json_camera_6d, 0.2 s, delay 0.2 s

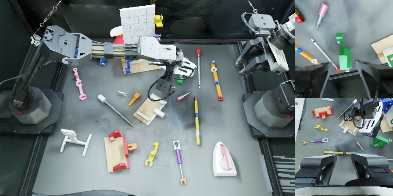R 270 -88 640, -59 43 69, 2 -84 54, 26. L 123 -120 890, 21 9 97, -90 -37 23, 43. Camera 810, -1 -54 -84
{"right": {"position": [0.270, -0.088, 0.640], "rotation": [-0.807, -0.335, -0.486, 0.022, -0.840, 0.542], "gripper": 0.026}, "left": {"position": [0.123, -0.120, 0.890], "rotation": [-0.380, 0.925, -0.002, -0.901, -0.370, 0.228], "gripper": 0.043}}

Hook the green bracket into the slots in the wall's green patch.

{"right": {"position": [0.270, -0.088, 0.640], "rotation": [-0.807, -0.335, -0.486, 0.023, -0.840, 0.542], "gripper": 0.026}, "left": {"position": [0.127, -0.118, 0.908], "rotation": [-0.379, 0.925, -0.001, -0.900, -0.369, 0.232], "gripper": 0.044}}
